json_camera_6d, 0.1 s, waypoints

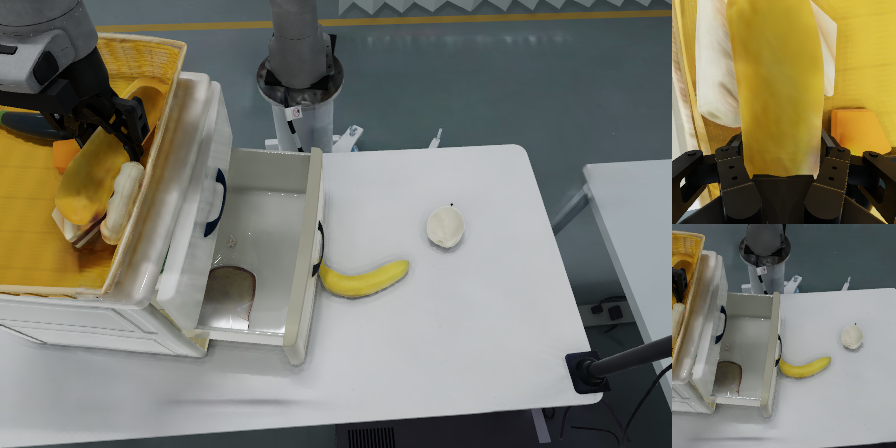R -308 -103 598, -3 58 81, -98 -17 9, 56. Camera 865, 1 -47 -88
{"arm": {"position": [-0.308, -0.103, 0.598], "rotation": [-0.184, 0.795, -0.578, -0.983, -0.165, 0.086], "gripper": 0.056}}

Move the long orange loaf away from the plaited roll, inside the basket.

{"arm": {"position": [-0.310, -0.123, 0.556], "rotation": [-0.176, 0.797, -0.578, -0.984, -0.158, 0.083], "gripper": 0.017}}
